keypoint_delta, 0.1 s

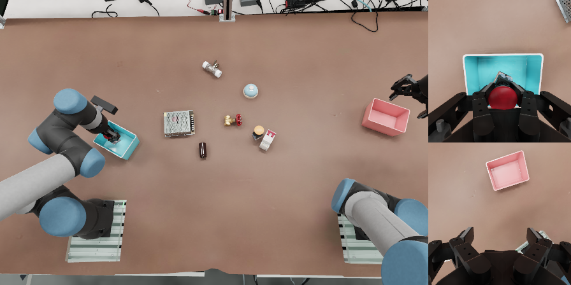R 563 722 349, 1 100 0, 75 -1 -67, 85. L -435 932 345, 0 100 0, 88 0 -48, 28. Camera 1042, -3 95 31, 100 3 0

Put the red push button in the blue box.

R500500500 L499510500476500512525500485
